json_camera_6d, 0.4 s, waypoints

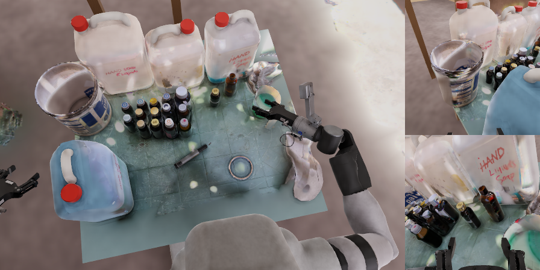R 213 -105 1014, -71 -45 54, 70 -34 63, 70. L -509 110 804, 26 -55 79, 95 30 -11, 70. Camera 1087, 0 -32 -95
{"right": {"position": [0.213, -0.105, 1.014], "rotation": [0.097, -0.825, -0.557, 0.697, -0.343, 0.630], "gripper": 0.070}, "left": {"position": [-0.509, 0.110, 0.804], "rotation": [0.180, -0.779, -0.600, 0.948, 0.300, -0.106], "gripper": 0.070}}

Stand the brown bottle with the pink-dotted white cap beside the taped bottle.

{"right": {"position": [0.050, -0.090, 0.994], "rotation": [-0.152, -0.825, -0.545, 0.632, -0.505, 0.588], "gripper": 0.070}, "left": {"position": [-0.509, 0.110, 0.804], "rotation": [0.180, -0.779, -0.600, 0.948, 0.300, -0.106], "gripper": 0.070}}
